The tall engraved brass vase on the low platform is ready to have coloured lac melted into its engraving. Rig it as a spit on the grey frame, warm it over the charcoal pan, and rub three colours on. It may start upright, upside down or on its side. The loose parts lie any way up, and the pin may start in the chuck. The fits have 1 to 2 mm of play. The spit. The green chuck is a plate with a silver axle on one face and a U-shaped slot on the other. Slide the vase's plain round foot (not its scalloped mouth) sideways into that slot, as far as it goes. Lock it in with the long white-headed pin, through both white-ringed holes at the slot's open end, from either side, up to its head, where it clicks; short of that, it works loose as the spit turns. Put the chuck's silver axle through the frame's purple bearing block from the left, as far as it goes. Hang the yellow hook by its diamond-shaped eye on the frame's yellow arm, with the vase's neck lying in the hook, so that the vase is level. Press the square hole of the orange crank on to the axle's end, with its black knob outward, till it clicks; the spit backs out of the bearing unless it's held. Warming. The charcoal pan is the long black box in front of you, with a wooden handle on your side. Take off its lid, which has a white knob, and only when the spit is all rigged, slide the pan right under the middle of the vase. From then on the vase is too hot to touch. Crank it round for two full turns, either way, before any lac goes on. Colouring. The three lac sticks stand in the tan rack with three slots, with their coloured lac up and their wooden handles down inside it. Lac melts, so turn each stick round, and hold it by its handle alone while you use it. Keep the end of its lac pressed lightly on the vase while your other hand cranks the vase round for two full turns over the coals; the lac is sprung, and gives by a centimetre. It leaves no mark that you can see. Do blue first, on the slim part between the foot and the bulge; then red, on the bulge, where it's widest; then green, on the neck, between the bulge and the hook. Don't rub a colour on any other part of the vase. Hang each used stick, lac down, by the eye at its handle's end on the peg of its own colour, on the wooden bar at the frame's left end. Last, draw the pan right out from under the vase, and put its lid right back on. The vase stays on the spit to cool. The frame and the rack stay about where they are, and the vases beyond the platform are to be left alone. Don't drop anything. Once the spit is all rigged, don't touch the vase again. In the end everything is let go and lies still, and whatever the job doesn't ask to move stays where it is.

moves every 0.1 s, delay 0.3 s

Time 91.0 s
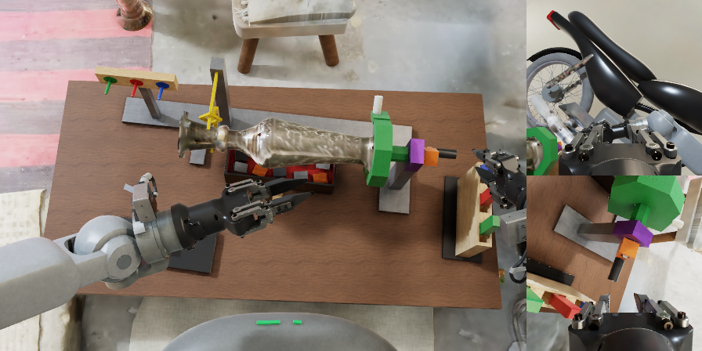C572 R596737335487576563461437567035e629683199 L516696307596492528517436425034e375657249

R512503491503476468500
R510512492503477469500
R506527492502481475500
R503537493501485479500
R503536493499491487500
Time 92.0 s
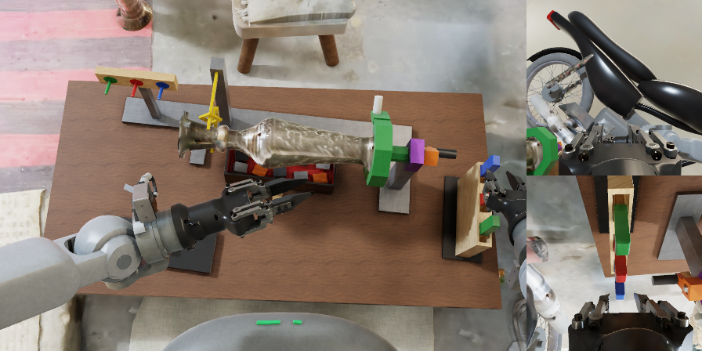C572 R604743330509568572401500512035e641661201 L516696307596492528517436425034e375657249

R502501499
R502502499
R502501500
hold
hold
R502501500
R502501500
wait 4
R501506505
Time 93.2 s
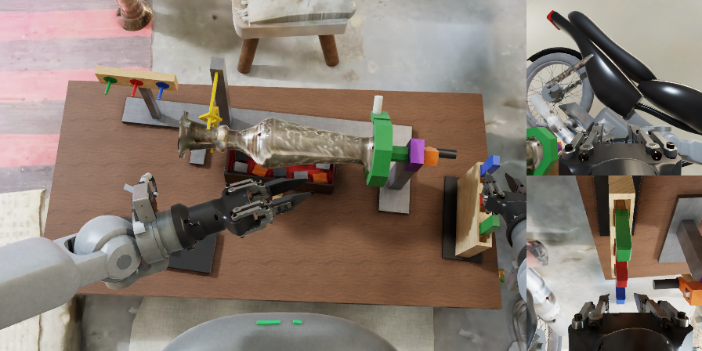C572 R605744330509568572401501512035e640662201 L516696307596492528517436425034e375657249

R502511511
R502516514
R501517514499500500500
R501515511
R501512510
R500507505500500501465
R500503501500500501465
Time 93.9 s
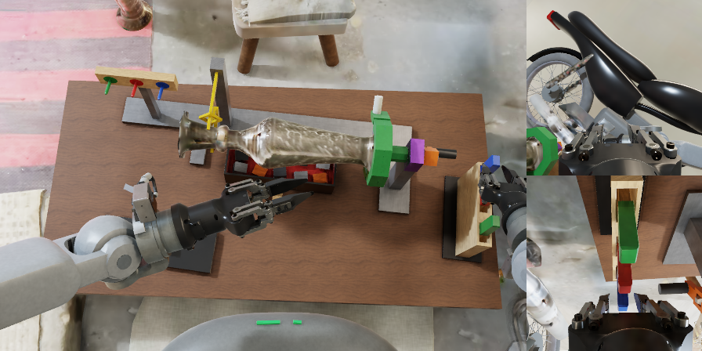C572 R606749336510569572401502512035e637670203 L516696307596492528517436425034e375657249

R500501500500500500477
R500500500500500500486
R500500499500500500486
R500500499500500500486
hold
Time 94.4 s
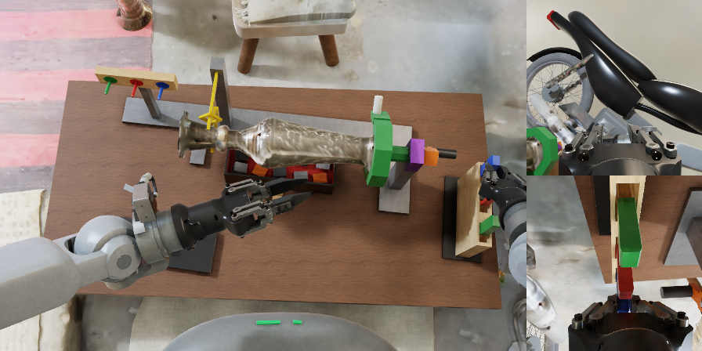C572 R606752338509569572401501512015e637672204 L516696307596492528517436425034e375657250

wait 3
R500487500 L506503507498500500500
R500474500 L512506515496500499500
R500455502 L520508526493501499500
R500444503 L524512533491501500500
R500438504 L524511534492501500500
R500437503 L522512532492501500500
R499444503503499504490 L514509524494500500500e516516511
R498451504504500510490 L508505516497500500500e510513504
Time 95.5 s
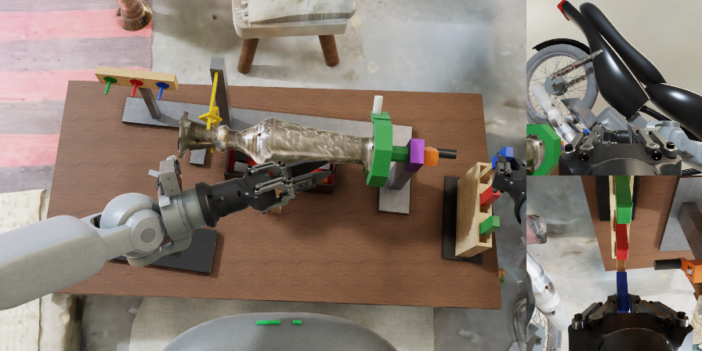C572 R606735337509570571401500513015e641662204 L526700318596495527515427433034e381663258

R496454505507500519490e490518465 L503504508
R496453507511501527490e479547453 L501501504
R501459503511505532490
R504462502509505531490
R501468501507505531490
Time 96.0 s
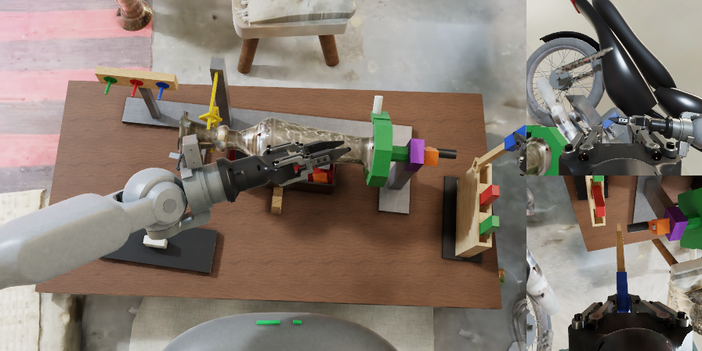C572 R602711337493566575403478510015e643652198 L532704326596497526514422439034e388669263

R500472501506506531490e488513484
R497479501504507532490e492507488
R496486501501507532490
R492495501497508533490
R489502501494508535490
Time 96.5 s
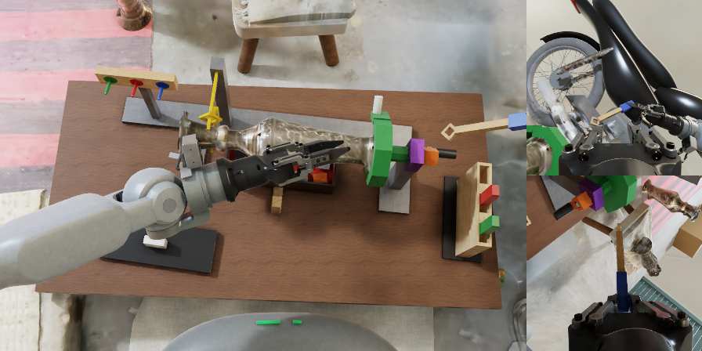C572 R599694337466543584433427510015e633668183 L532704326596497526514422439034e388669263

R484510496492508534490
R481516493490509533490
R472518485488507531490
R467518480487506530490
R462519473487505528490
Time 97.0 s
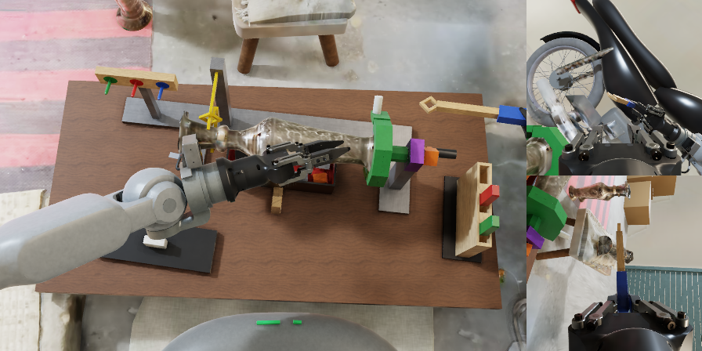C572 R594693337458526587491403524015e628674179 L532704326596497526514422439034e388669263

R458520469487504526490
R456521467486504525490
R455521467485503524490
R456520472486503523490
R458518479486503523490
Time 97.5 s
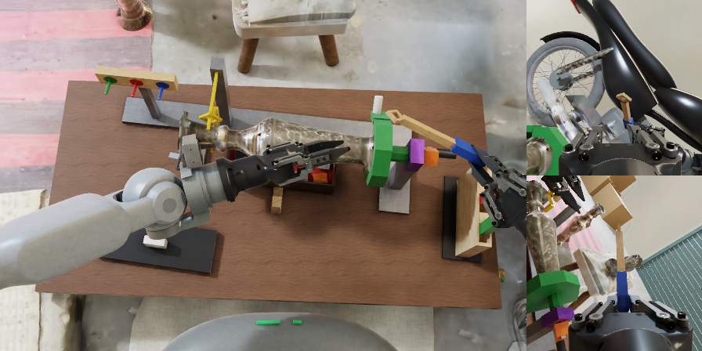C572 R576704325454525585541421545015e618680170 L532704326596497526514422439034e388669263

R465515495488503520490
R472512510491502516490
R481508516494501512490
R487507514495501508490
R494504508497501504490
